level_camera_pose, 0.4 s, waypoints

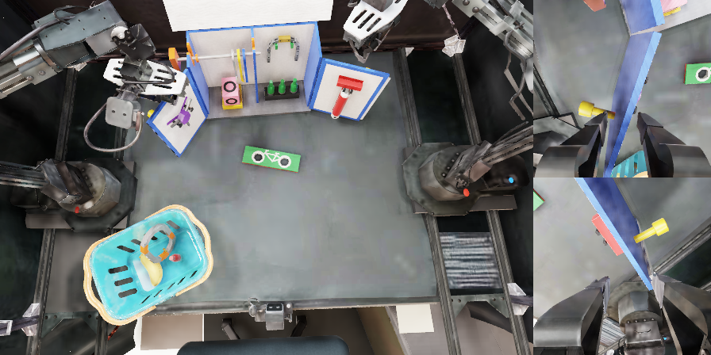R 203 520 402, 6 100 -6, 69 0 72, 34. L -223 583 327, 1 100 -2, 97 -1 -24, 28. Camera 814, -1 97 25, 100 1 0
R551630350506600494569500572034 L444646332501600498597499476028

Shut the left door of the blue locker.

R551630350506600494569500572035 L445647331500600498597499476019
